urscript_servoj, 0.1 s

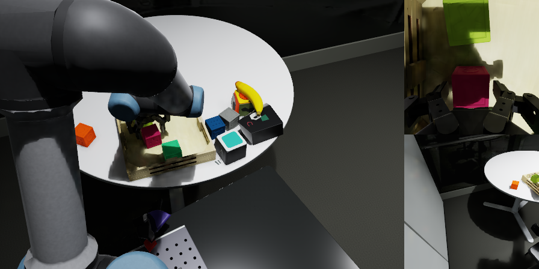R joints -216 -64 117 -143 -90 -32, 502 -194 49, 0 0 -100, -6 -100 0, 66. Camera -202 -20 854, 58 -29 -76, -46 -89 -1
servoj([-3.7620, -1.1225, 2.0448, -2.4936, -1.5670, -0.5653])
rq_move(57)

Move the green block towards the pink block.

servoj([-3.7621, -1.1239, 2.0453, -2.4927, -1.5670, -0.5659])
rq_move(56)
